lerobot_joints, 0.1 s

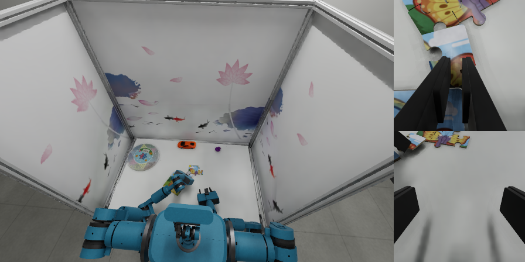R joints 115 -88 2 110 -24 -94 -109, 374 -73 59, 76 19 -63, 25 -97 1, 72. L joints -103 -103 148 -102 9 95 -25, 479 65 28, 41 -24 -88, -52 -85 -1, 10. Camera -83 -29 1294, 65 4 -76, 8 -100 1
{"right_j1.pos": 114.9, "right_j2.pos": -88.3, "right_j3.pos": 2.2, "right_j4.pos": 109.6, "right_j5.pos": -24.4, "right_j6.pos": -94.4, "right_j7.pos": -108.8, "right_grip.pos": 100, "left_j1.pos": -102.6, "left_j2.pos": -102.5, "left_j3.pos": 148.0, "left_j4.pos": -102.5, "left_j5.pos": 8.9, "left_j6.pos": 94.6, "left_j7.pos": -25.3, "left_grip.pos": 14}

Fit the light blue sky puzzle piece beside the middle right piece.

{"right_j1.pos": 114.9, "right_j2.pos": -88.3, "right_j3.pos": 2.2, "right_j4.pos": 109.6, "right_j5.pos": -24.4, "right_j6.pos": -94.4, "right_j7.pos": -108.8, "right_grip.pos": 100, "left_j1.pos": -103.5, "left_j2.pos": -102.5, "left_j3.pos": 148.3, "left_j4.pos": -101.6, "left_j5.pos": 8.4, "left_j6.pos": 93.9, "left_j7.pos": -26.8, "left_grip.pos": 7}
